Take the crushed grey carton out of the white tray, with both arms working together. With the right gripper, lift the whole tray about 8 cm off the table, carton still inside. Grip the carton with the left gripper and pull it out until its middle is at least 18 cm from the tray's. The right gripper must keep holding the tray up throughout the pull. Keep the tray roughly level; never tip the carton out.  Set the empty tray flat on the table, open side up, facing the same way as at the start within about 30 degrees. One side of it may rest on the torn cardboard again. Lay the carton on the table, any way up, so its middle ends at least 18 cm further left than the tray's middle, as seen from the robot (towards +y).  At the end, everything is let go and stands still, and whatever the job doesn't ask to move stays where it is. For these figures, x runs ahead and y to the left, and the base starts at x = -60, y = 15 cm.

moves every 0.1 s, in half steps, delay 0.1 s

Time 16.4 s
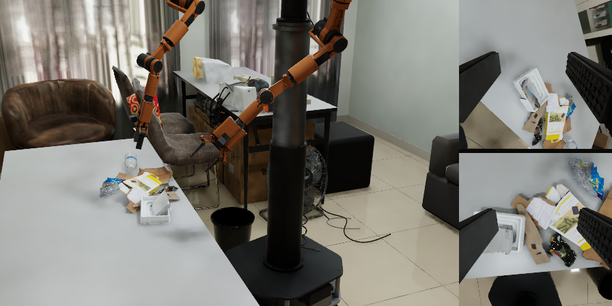C520 R409665714472596495472497596072e466532764 L473659652429570488430433523062e592557682 E500552

hold
hold
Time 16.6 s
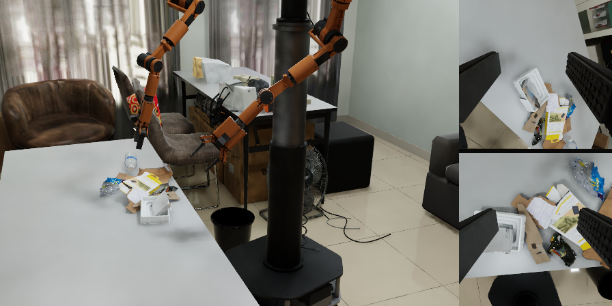C520 R409665714472596495472497596072e466532764 L473659652429570488430433523062e592557682 E500552

hold
hold
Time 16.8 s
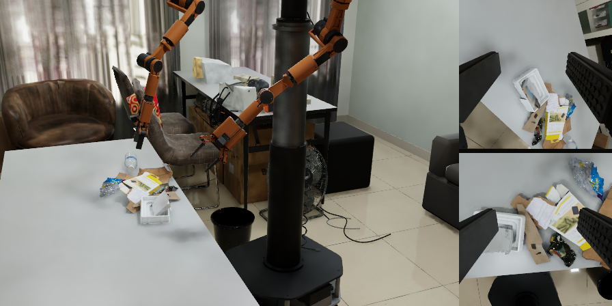C520 R408666715472596495472497596072e466532764 L473659652429570488430433523062e592557682 E500552

hold
hold
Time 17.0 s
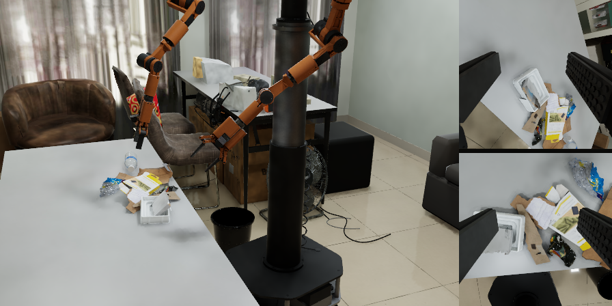C520 R408666715472596495472497596072e466532764 L473659652429570488430432523062e592557682 E500552

R504506501498500499500 L496508509503498500500
R504508501 L496506509
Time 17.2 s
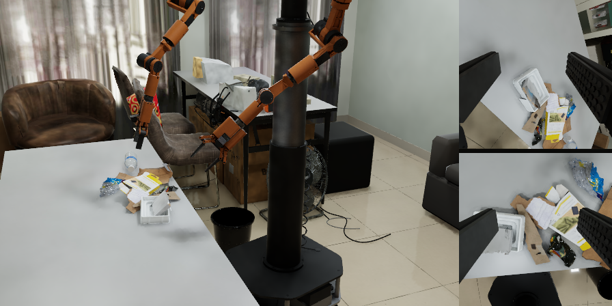C520 R409666714472596494472498596072e466532764 L473660652429570488429432521062e591557683 E500552

R502504501 L494500505
hold
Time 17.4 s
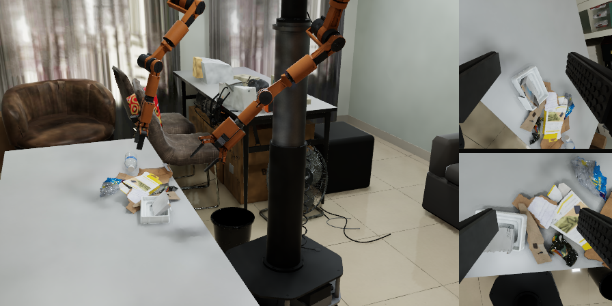C520 R409666714473596494472498596072e466532764 L472660653429570488430432521062e590556683 E500552

hold
hold
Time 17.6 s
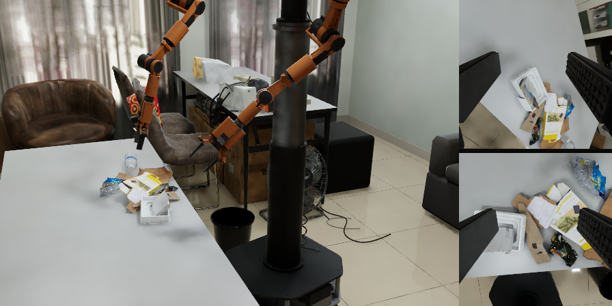C520 R409666715473596494472498596072e466532764 L472660653429570488430432521062e590556683 E500552

hold
R504510498502502497500 L499502504
R508522496505504494500 L497506508502498501500
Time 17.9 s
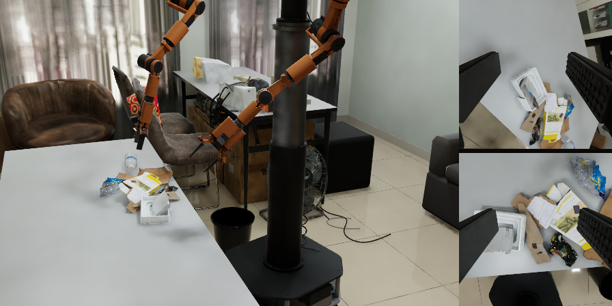C520 R409667715473596494473499596072e467533764 L472660653429570488429432521062e590557684 E500552

R509528492507506490500e489542487 L493506510e550578490
R507532490507506490500e485548487 L494512511503498502500e555590483
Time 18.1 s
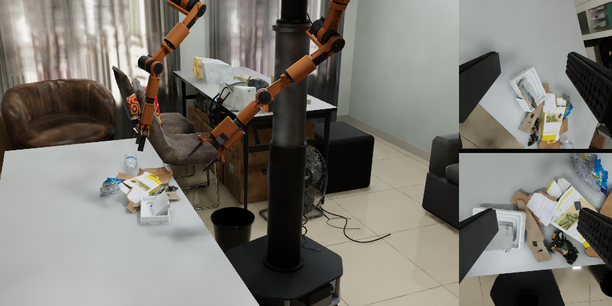C520 R411669715475597495475498597072e467536763 L470659654428569488430430517062e593561682 E500552

R506532492509504492500e482546487 L502516507e545584493
R507534490509504492500e483546485 L498514509503500500500e537580497
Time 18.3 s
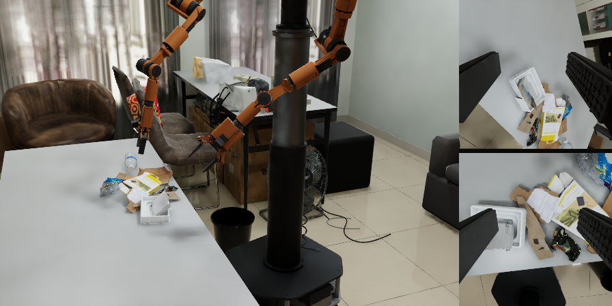C520 R412672714478597497476497597072e467539762 L471661655429569488430431518062e597567680 E500552

R507532490509506492500e485546487 L496512509504498501500e531578498
R507532490510506490500e486546485 L497512508e528578496
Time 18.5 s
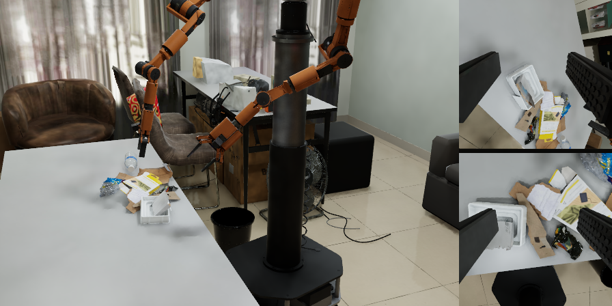C520 R413675713480598499477496597072e466543760 L469661656428568488431430517062e599573680 E500552

R503522492508504493500e487540491 L500510507e525566493
R502520494506502495500e488538493 L494512511503498502500e517558497
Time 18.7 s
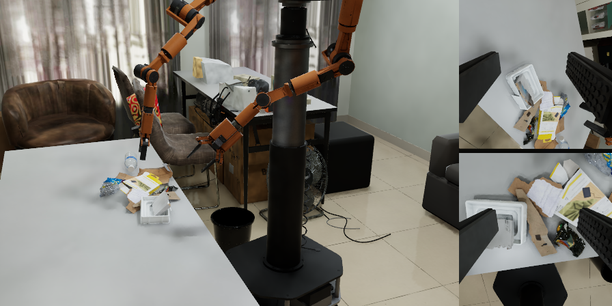C520 R413677713483598502479494598072e465546759 L469662657428569488431430516062e601578679 E500552

R505522494504502495500 L490518517508496503500e506550502
R505524496502502497500 L487520521506498502500
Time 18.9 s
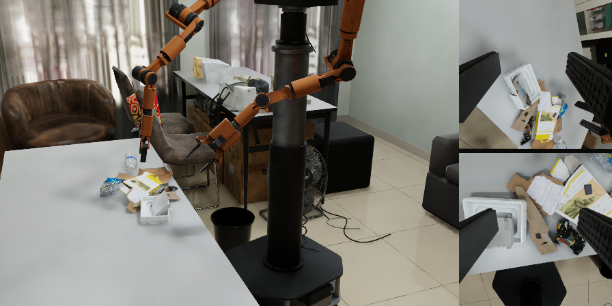C520 R414678711484599503479494597072e465551759 L468663658428568489431429514062e602583679 E500552

R506526502502502497500e498522486 L487518521506496502500
R508524496502502497500e499516477 L490518520506496502500
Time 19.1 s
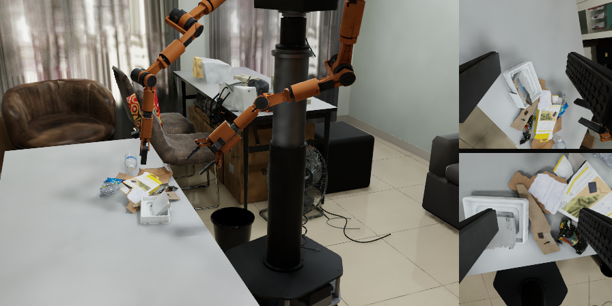C520 R415682713486599505480493598072e464554759 L467666660427568490431428512062e602587680 E500552

R503514492 L491512516e504528488
R504514495501502498500 L492514514505498504500e503532482
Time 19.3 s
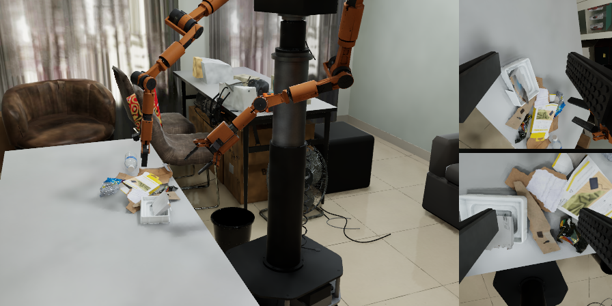C520 R415683711486599505480492598072e464556758 L466666663427567491432427508062e602589680 E500552

R505516496502502497500 L491514516505498504500
R506522499e500516483 L489520519506496502500
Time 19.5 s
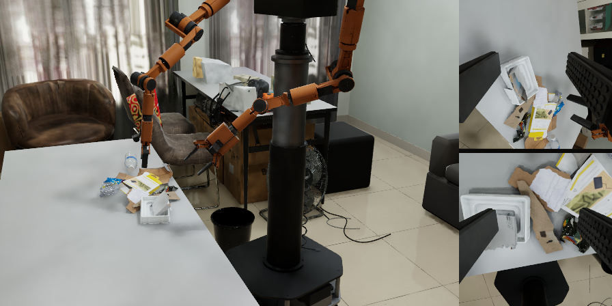C520 R416684710487599505480492598072e464558758 L466668663426567491433426508062e602592680 E500552

R505520496502502497500e501508478 L487520521506496502500
R506516495 L486514522508496503500e496534492
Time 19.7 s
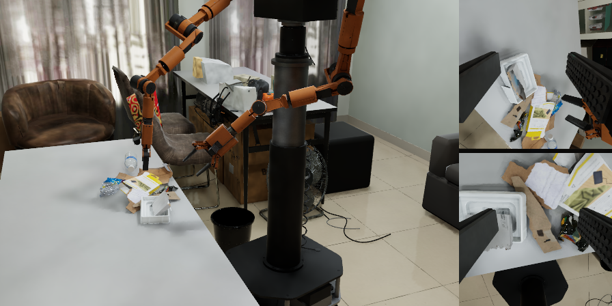C520 R416686711488599506481491598072e464561758 L464669666426566492433426505062e601595681 E500552

R505518496502502497500 L489518519506496502500e499534484
R505520504e500510483 L490518517503498502500
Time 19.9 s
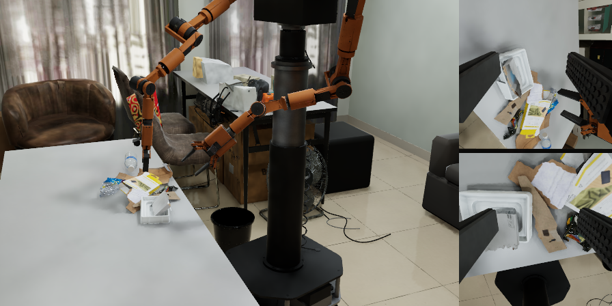C520 R417688711490599508482491598072e464562757 L463671669425566492434425501062e601598681 E500552

R502514494 L489518519505496504500
R505514494501502498500 L486514522506496502500e495528496
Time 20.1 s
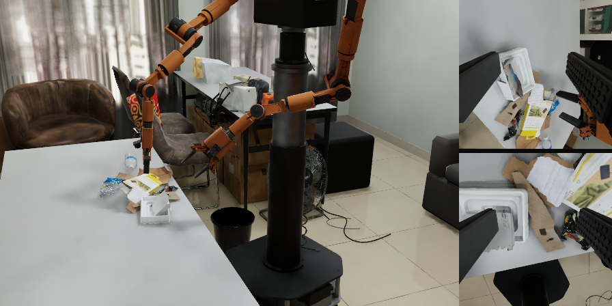C520 R417689710490599507482491598072e464564756 L461672670424565492435424499062e600600681 E500552

R504516495 L487518521508496503500e495534486
R506520499502502497500e500518490 L488518516505498504500
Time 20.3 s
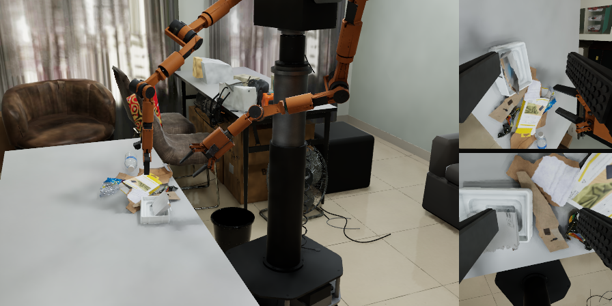C520 R418691708490599508482491598072e464567756 L460674673424565493436424495062e599603681 E500552

R504518501e502504477 L487514518505498504500
R504512491 L490516517506496502495
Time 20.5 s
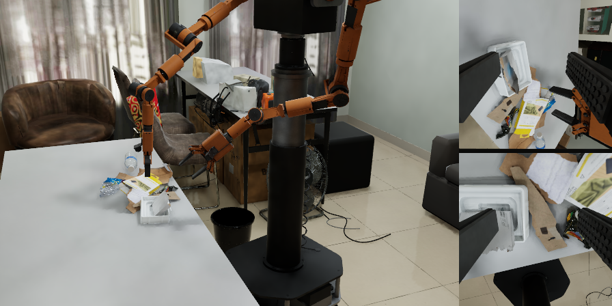C520 R418693709492599509483490598072e464568755 L459676675423564494436423494062e599605682 E500552

R504512495501500498500 L489512519506496502495e494526488
R504514498 L490514517e495522479
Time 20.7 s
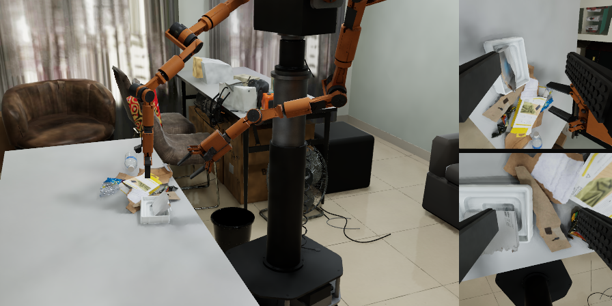C520 R419693708492599509483490598072e464570755 L458676678423563494437423489058e598606682 E500552

R503514500501502498500e501508486 L492514511502500501500
R504510498e503502485 L492510511503498502500
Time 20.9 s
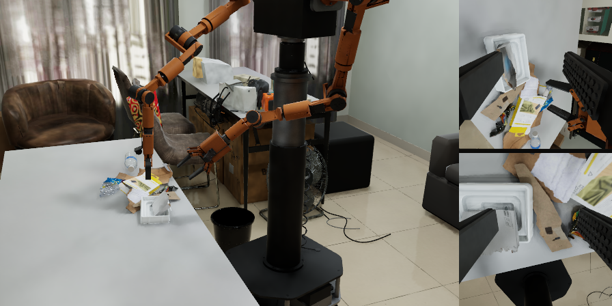C520 R419695710493599510484489598072e464571754 L457679678423564494437423490058e597608681 E500552

R502508494501500498500 L493510510503498502500
R501508498 L493508512503498502500e497518480
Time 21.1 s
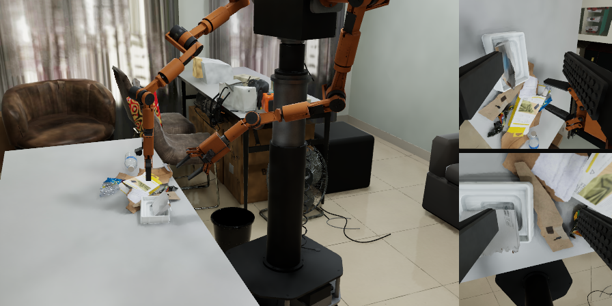C520 R419696709493599510484489598072e464572753 L456679679422563494438422488058e597610681 E500552

R500510497 L493510510e496522472
R503508500501502498500 L495508504500500500500
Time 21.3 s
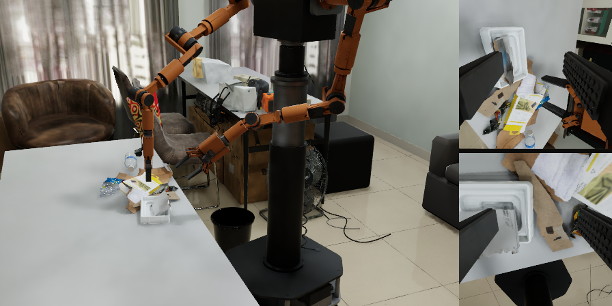C520 R419696708493599510483489598072e464573753 L456680681422563494438422486058e597612680 E500552

R503508500 L495506506
R501506498 L497506508502498501500
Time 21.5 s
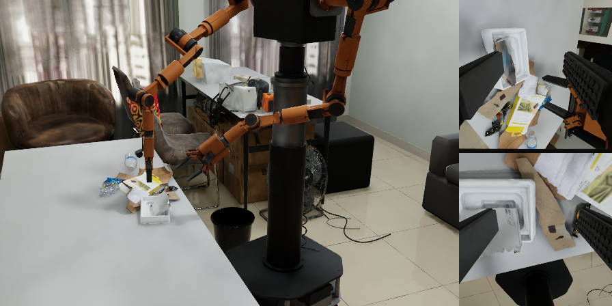C520 R420698709494599511485489598072e464573753 L455681681422562495439422486058e596613679 E500552

R501506496 L495506506e497516478
R501508498 L495508506502498501500e494510468
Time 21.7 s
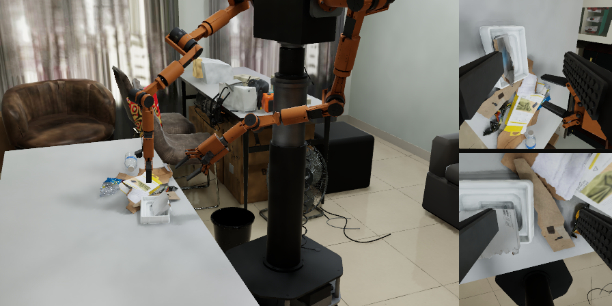C520 R420698708494599510484489598072e464574752 L455681683422562495440422483058e595613678 E500552

R501506498 L496504502502500501500
R501506498 L498504503
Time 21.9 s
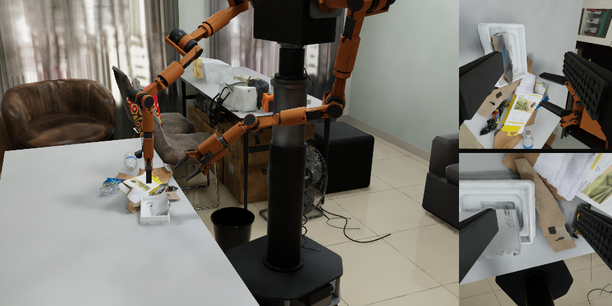C520 R420698708494599510484489598072e464574752 L454681683421562494440422483058e595614676 E500552

R501506498502500497500e504516498 L495504506e498512493
R503508500e504522498 L495508506502498501500
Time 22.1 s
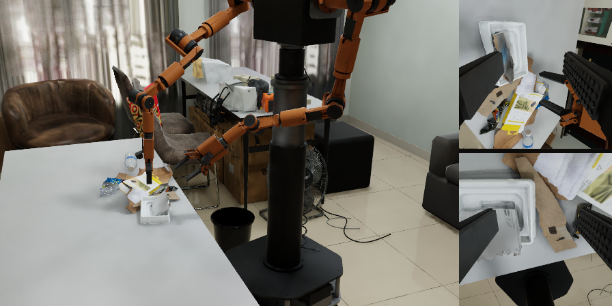C520 R420699708495599511484488598072e464576752 L454682684422562495440422483058e595615676 E500552

R501506498 L495508506e495506496
R501506498 L496506505e495500494
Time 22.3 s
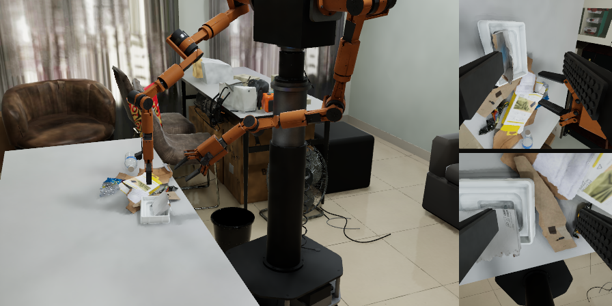C520 R420699708495599511484488598072e465577752 L454683684421562495440422481058e594617675 E500552

R501506498 L496504505502500501500
R501504498
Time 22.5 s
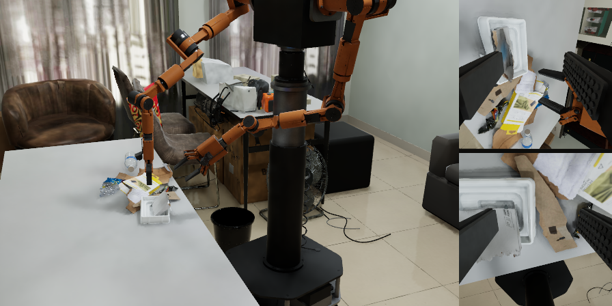C520 R420700708495599511484488598072e465577752 L453683685421561495441422481058e594616675 E500552

Le502510497
Le501510496
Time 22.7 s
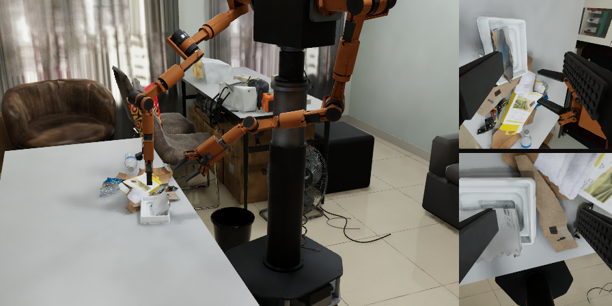C520 R421700708495599511484488598072e465578752 L453683684421561495441422481058e594617675 E500552

hold
hold
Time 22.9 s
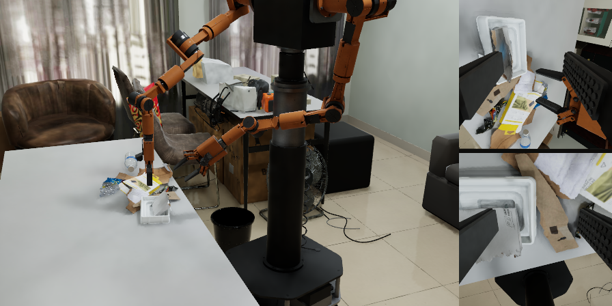C520 R421701708495599511484488598072e465578751 L453683685421561495441422481058e594617675 E500552

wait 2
R498510499500502500487
R496522499500500500487
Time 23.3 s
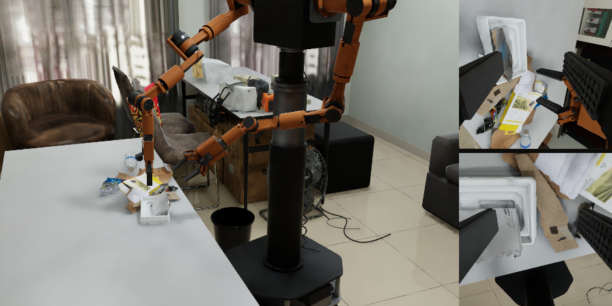C520 R420701707495599511484488598070e465579751 L453683685421561495441422481058e594619675 E500552

R496530499498500499476 L500504500
R497530498498500499486
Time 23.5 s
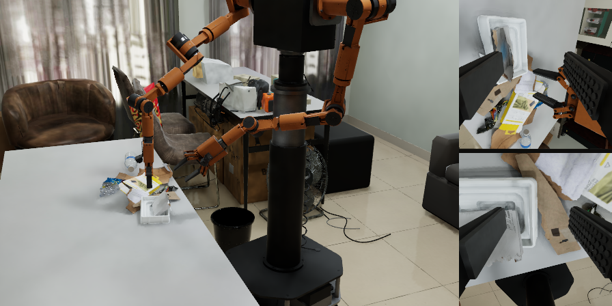C520 R420704707495599511484489598054e464582751 L453684685421561495441422480058e594622674 E500552

R496530499500500500480
R496532499500500500489 L502494501
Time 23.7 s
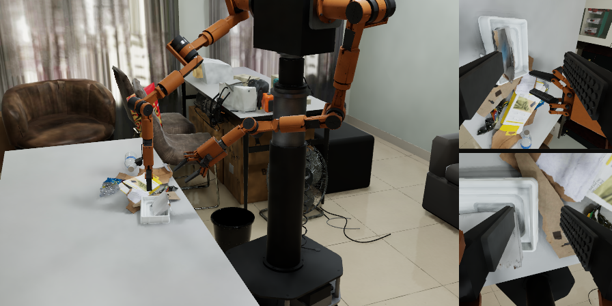C520 R420707707495599511484489598041e464585751 L453684685421561495441422480058e595625673 E500552

R497536500500500500481 L502492501
R498538503500500500488 L502492501
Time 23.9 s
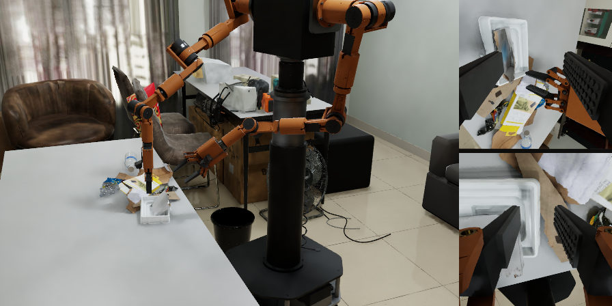C520 R420710707495599511484489598030e464588751 L453685685421561495441422480058e595629672 E500552

R498534503500500500492 L500490503
R499532504 L500488503
